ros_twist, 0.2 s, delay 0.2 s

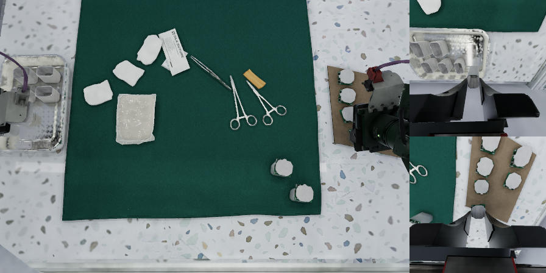R 358 -331 58, 49 9 -87, 18 -98 -1, 34. L 367 458 113, 0 -28 -96, -100 -5 1, 28. Camera 160 8 843, 24 2 -97, 0 -100 -2

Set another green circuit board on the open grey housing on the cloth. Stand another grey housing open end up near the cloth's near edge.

right_twist: {linear: {x: 0.000, y: 0.000, z: 0.000}, angular: {x: 0.00, y: 0.00, z: 0.00}}
right_gripper: {position: 0.023}
left_twist: {linear: {x: -0.053, y: -0.204, z: 0.029}, angular: {x: 0.01, y: -0.03, z: -0.03}}
left_gripper: {position: 0.015}
